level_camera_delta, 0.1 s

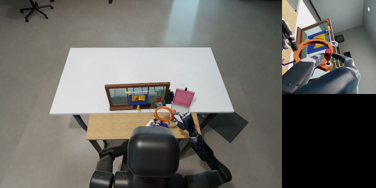R 201 889 447, -83 10 55, 11 -93 34, 12, tips 1 93 167, 1 130 179, -12 97 120, -32 101 120, -51 103 118. L 152 995 465, 83 -54 14, 16 47 87, 12, tips -13 113 154, -13 153 160, 5 116 106, 20 117 104, 41 119 104. Camera 1200, 1 83 56, 100 -1 0

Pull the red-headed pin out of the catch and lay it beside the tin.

R498498493499501499488i500500500 L500501500500500500488t500500500i500500500m500500500
